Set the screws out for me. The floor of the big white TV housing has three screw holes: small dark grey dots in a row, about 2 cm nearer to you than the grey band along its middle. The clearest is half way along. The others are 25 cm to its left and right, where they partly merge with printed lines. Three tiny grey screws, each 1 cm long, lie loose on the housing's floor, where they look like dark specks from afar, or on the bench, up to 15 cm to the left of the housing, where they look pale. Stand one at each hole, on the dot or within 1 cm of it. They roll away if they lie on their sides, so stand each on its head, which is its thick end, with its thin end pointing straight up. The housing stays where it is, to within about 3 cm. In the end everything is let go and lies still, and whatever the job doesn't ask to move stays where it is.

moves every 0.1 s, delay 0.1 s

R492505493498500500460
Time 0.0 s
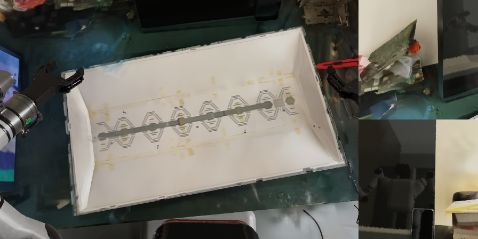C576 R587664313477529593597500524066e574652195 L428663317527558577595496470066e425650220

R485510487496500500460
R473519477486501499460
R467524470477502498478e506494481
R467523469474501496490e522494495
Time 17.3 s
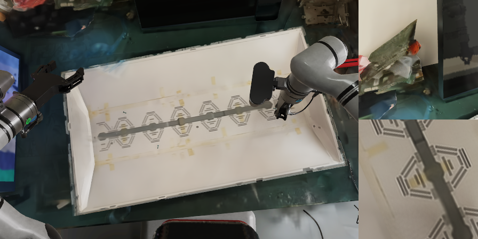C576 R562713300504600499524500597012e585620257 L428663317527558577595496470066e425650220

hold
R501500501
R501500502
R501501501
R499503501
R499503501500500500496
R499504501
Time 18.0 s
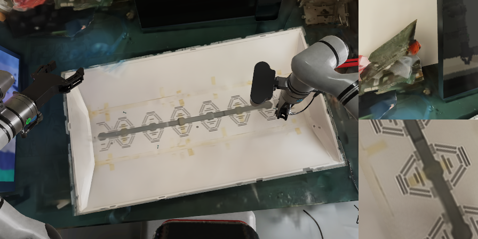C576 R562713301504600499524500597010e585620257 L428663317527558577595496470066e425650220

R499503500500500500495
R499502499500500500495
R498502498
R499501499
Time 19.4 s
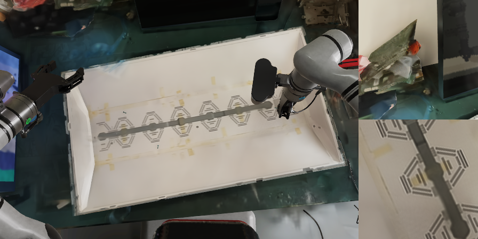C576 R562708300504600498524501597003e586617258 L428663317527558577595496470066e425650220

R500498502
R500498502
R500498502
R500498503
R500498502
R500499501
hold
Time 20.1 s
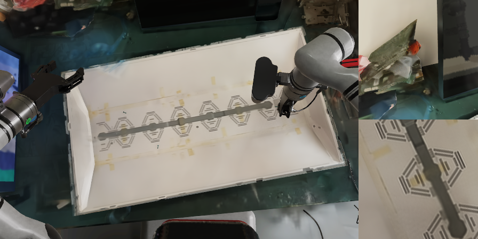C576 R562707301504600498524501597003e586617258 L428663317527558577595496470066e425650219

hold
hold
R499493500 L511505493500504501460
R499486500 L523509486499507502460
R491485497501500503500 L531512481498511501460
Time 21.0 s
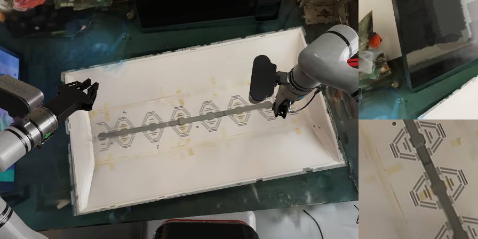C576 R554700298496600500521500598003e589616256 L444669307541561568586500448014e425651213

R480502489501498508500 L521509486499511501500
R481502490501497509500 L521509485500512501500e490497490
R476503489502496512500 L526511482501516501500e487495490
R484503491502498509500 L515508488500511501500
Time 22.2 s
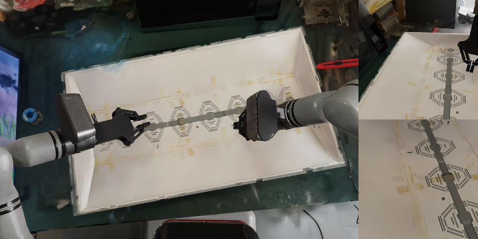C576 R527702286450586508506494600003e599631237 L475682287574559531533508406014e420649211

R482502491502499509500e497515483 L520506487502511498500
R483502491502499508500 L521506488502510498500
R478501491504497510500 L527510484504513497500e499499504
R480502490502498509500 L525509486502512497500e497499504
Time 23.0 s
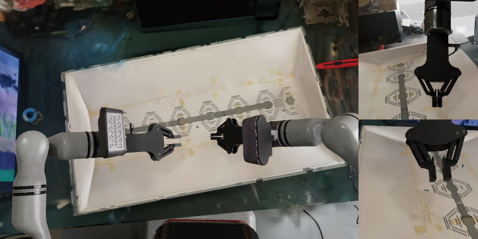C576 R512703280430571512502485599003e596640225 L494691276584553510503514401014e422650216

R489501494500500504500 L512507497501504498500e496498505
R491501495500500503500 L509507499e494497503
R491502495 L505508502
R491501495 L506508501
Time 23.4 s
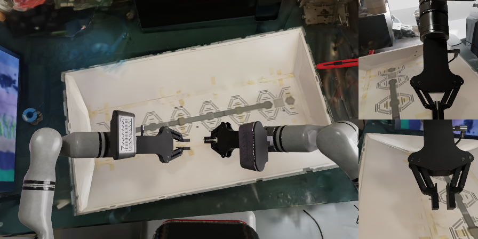C576 R508703279427568512502484599003e594642222 L498694275586551507499515401014e423650217

R493501496500500502500 L506506501
R493501496 L506506500
R494501496 L505506500500501500500e495497504
R494501497500500501500 L505505500e493497505
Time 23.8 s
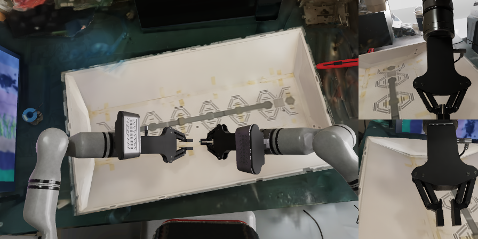C576 R506704277427567512503484599003e593643221 L501697275586551506499515401014e423650218

R493500497 L503504502
R495501497 L502503501
R497501498 L501502500
L501501500
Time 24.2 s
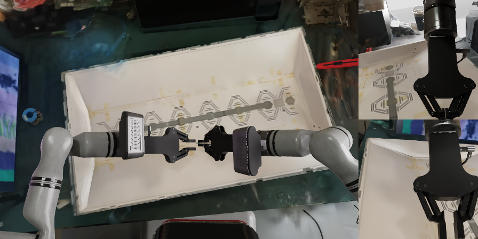C576 R504704277426566513503484599003e593644221 L501698275586551507498515401014e422649219

R499500498
hold
hold
hold
hold
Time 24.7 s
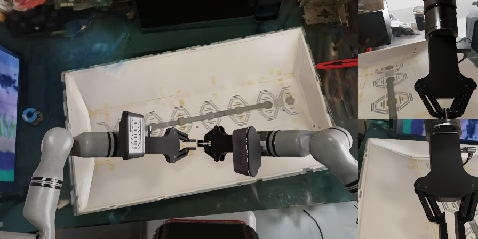C576 R504704277426566513503484599003e593644221 L501698275586551507499515401014e422649219

hold
L502501502501501500500
L503503503
L503502502
L503502502
L504504502e496497505
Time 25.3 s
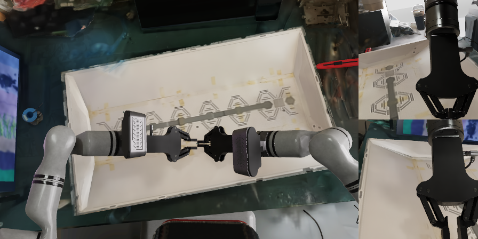C576 R504704277426566513503484599003e593644221 L502699276586551506498516401014e423649220

L503503502e494497504
L500501502
hold
L501500500
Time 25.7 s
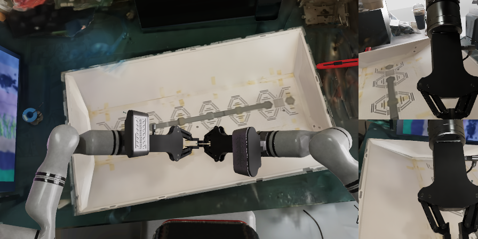C576 R504704277426566513503484599003e593644221 L503700277586551506498516401014e422649221

L501501501
L502501501
L502501500e494497503
L502501500e493496503
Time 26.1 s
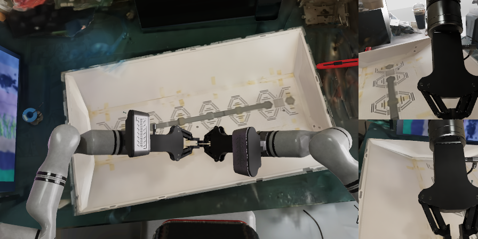C576 R504704277426566513502484599003e593644221 L504701276586551506497516401014e422648221

L500500500
hold
hold
hold
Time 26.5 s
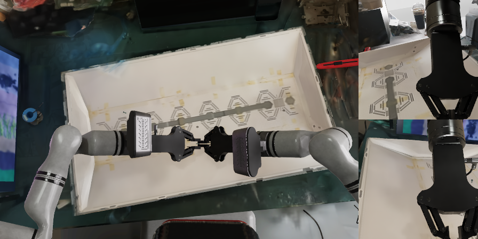C576 R504704277426566513503484599003e593644221 L504701276586551506498516401013e421648221

L500500500500500500495
L500500500500500500495
L500500500500500500495
L500500499500500500495
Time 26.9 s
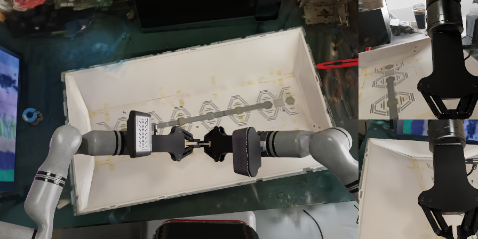C576 R504704277426566512503484599002e593644221 L504701277586551507498516401006e421648221

L500500500500500500495
hold
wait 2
R501501501501500500514 L500500500500500500506
R500501501501500500511
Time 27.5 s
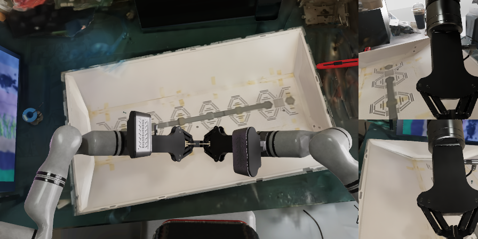C576 R504704277426566513502484599005e593644221 L504701276586551506498516401003e421648221

R500501500500500500508
hold
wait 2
R504500500
R508500500
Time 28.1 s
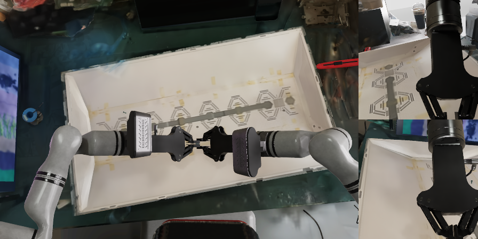C576 R504704277426566513502483599013e593643220 L504701276586551506498516401003e420648221

R519495500 L491501501499500501500
R529490500 L483501501498499503500
R534487500 L476502502498498506500
R536487499 L473502501497498507500
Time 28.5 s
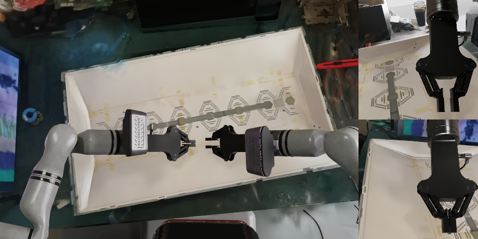C576 R513700277425565513502484599013e598641218 L499701277584554506498514401003e418646222

R537487499 L471503501496497508500
R535487500 L466503501496496512500
R532488499 L462503501495495515500
R521493499 L474503500497497510500
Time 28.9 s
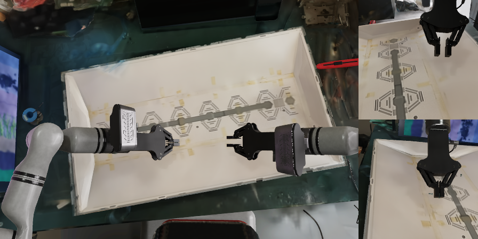C576 R526694276425565513502483599013e604636216 L487702278574567507504506400003e412643222

R509499499 L475503500497497510500
L470503500495495513500
L463503502495494516500
L464503501495494517500
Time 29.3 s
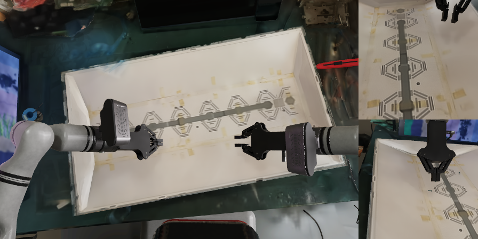C576 R528694276426566513502484599013e605635215 L477703278564577507509502400003e407639223

L464503502496494517500
L464503502496494516500
L462502502496493516500
L461502501497493516500
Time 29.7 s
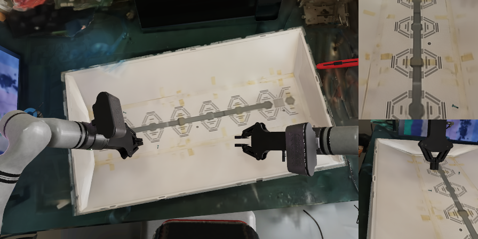C576 R528694276426566513502484599013e605635215 L463704279544590507520498402003e403634226

L476501501499496510500
L479503501499497508500
L476504501498497508500
L474504501499497508500
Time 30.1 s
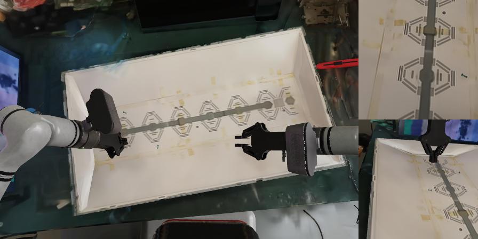C576 R528694276426566513502484599013e605635215 L452705279530595507527498404003e401631228

L479503501499497506500
L487502499499498504500
L492506499499499503500
L495509500
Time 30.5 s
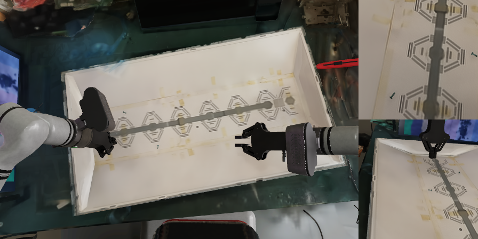C576 R528694276426566513502484599013e605635215 L445706279522597506531499405003e400630229

L496509500
L497507500500499501500
L497507499
L498507500
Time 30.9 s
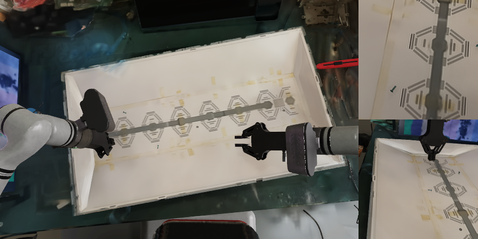C576 R528694276426566513502484599013e605635215 L443709280520598506532500405003e400630229

L497507500
L498505499
L499503499
hold
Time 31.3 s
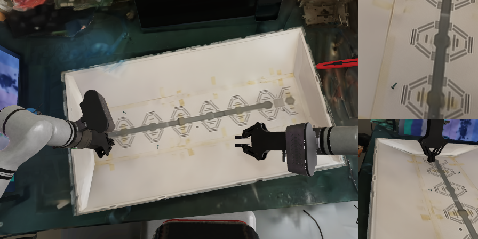C576 R528694276426566513502484599013e605635215 L443711280520598506532500405003e401631228

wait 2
L500502499500499501500
L500504499
L501503499
L500502500
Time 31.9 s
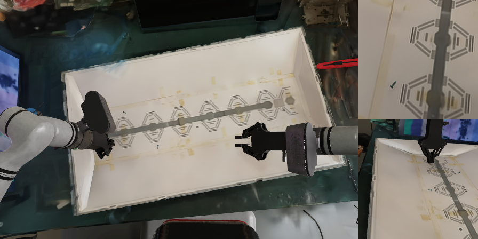C576 R528694276426566513502484599013e605635215 L443712279519598507532500405003e401631228

L499502500
L500502500
L500502500
L500502500
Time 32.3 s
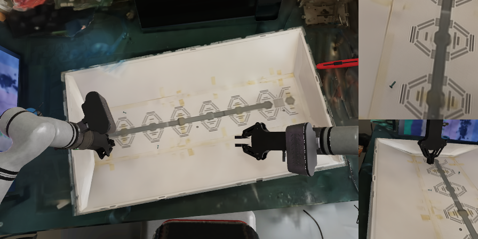C576 R528694276426566513502484599013e605635215 L443712279520598507532500405003e401632228

hold
L500502500
L499502500
L499502499
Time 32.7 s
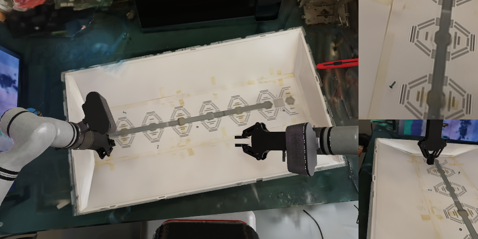C576 R528694276426566513502484599013e605635215 L443713280519598507532500405003e401632228

L500502500
L500502500
L500500500
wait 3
L500500500500500500514
L500500500500500500507
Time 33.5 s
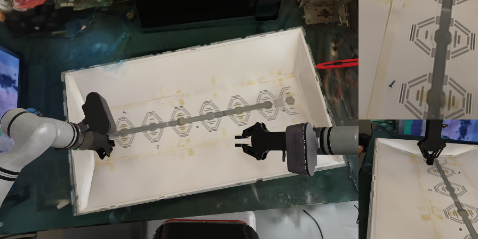C576 R528694276426566513502484599013e605635215 L442713279519598507532500405005e401632227

hold
L501501498
hold
hold
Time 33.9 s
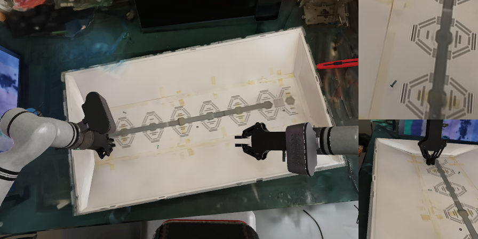C576 R528694276426566513502484599013e605635215 L442713280519598507532500405008e401632227

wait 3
L501500499500500500505
L501499499500500500505
L501496498
L501494498
L499487499
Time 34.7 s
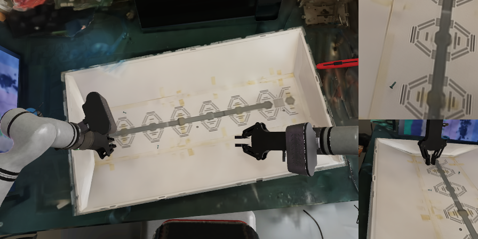C576 R528694276426566513502484599013e605635215 L443712279519598507532500405013e401632228

L499480500
L499477502500502501500
L498477504500504502500
L497481516501513505500
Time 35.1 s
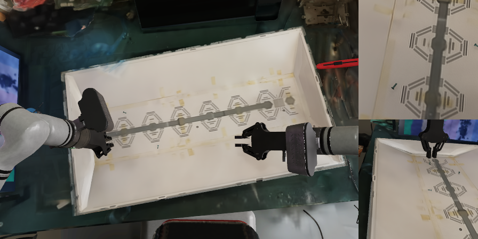C576 R528694276426566513502484599013e605635215 L443704280518598506530500405013e400628232

L495486527502520508500
L496492531502522510500
L496496529502522510500
L496499529501523510500
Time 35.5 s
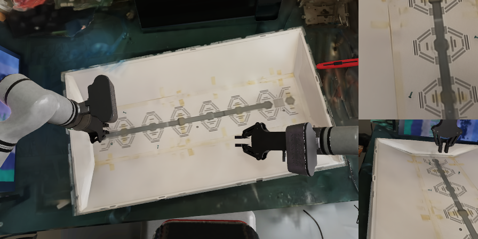C576 R528694276426566513502484599013e605635215 L441701289509599505503504400013e403623243

L497501530500523509500
L499506530499520508500
L499511530499517507500
L501513519500509503500
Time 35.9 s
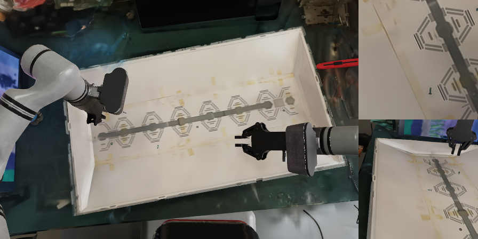C576 R528694276426566513502484599013e605635215 L438703300497600503472502404013e411619254

L503514508
L500510500
L500504499
hold
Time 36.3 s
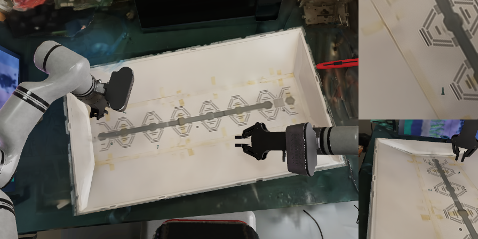C576 R528694276426566513502484599013e605635215 L439708304496600503467502406013e416619257

hold
L503500500
L505501500
L506501499
L506501499
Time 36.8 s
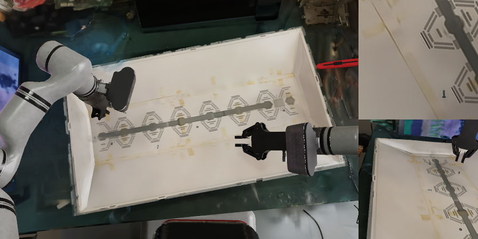C576 R528694276426566513502484599013e605635215 L440708304496600503467502405013e416620257

L507501499
L508501499
L507501499500499500500
L507501499
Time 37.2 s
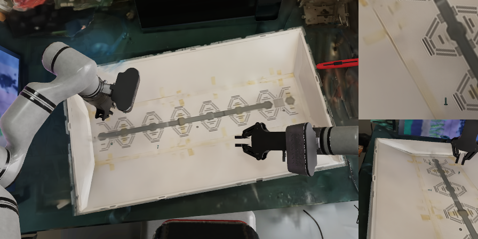C576 R528694276426566513502484599013e605635215 L442709304496600503468502405013e418620257

L507501499
L507501499
L507501499
L507501499
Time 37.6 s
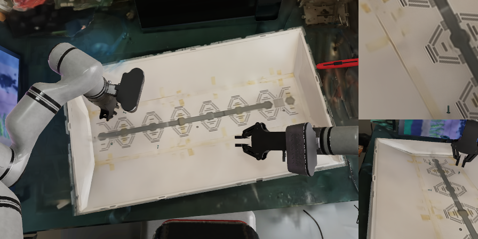C576 R528694276426566513502484599013e605635215 L445709303496600503469502405013e419621258

L507502499
L507502499
L506502499
L505504499
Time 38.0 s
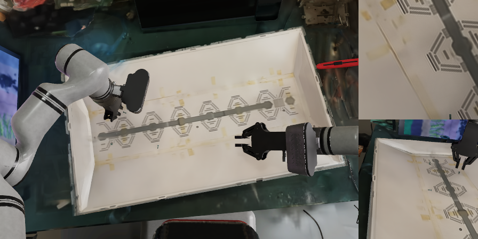C576 R528694276426566513502484599013e605635215 L448710303496600503468502405013e421622258

L503505499
L503505500
L501504500
L501503500
